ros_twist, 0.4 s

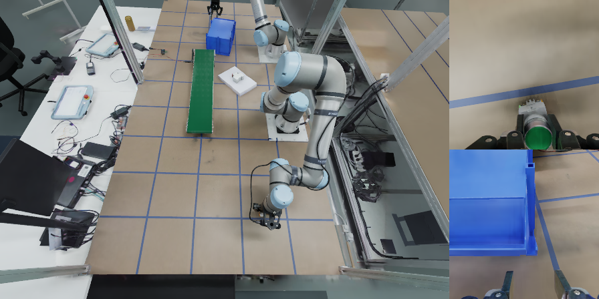R 511 -704 87, 7 76 -65, 99 -11 -3, 44. L 203 935 48, 0 0 -100, 99 -17 0, 27. Camera 437 1127 1035, -3 -48 -88, -100 -1 4

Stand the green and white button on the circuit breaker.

right_twist: {linear: {x: 0.000, y: 0.000, z: 0.000}, angular: {x: 0.00, y: 0.00, z: 0.00}}
right_gripper: {position: 0.044}
left_twist: {linear: {x: 0.000, y: -0.004, z: 0.064}, angular: {x: 0.00, y: 0.00, z: 0.00}}
left_gripper: {position: 0.000}
